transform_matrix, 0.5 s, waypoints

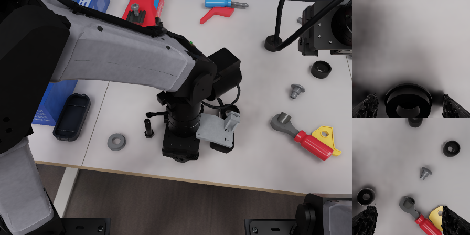R 268 -235 221, 51 -2 -86, -3 -100 1, 61. L 187 -11 13, 0 0 -100, -99 13 0, 60. Camera -84 -3 555, 53 1 -85, 1 -100 -1
right matrix: 0.862 -0.031 0.505 0.268 -0.024 -0.999 -0.021 -0.235 0.506 0.005 -0.863 0.221; gripper: 0.061
left matrix: -0.131 -0.991 -0.003 0.187 -0.991 0.131 0.003 -0.011 -0.003 0.003 -1.000 0.013; gripper: 0.060

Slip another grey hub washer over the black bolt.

right matrix: 0.862 -0.030 0.505 0.268 -0.023 -1.000 -0.021 -0.235 0.506 0.007 -0.863 0.221
left matrix: -0.122 -0.993 -0.003 0.188 -0.993 0.122 0.003 -0.011 -0.003 0.003 -1.000 0.019; gripper: 0.018
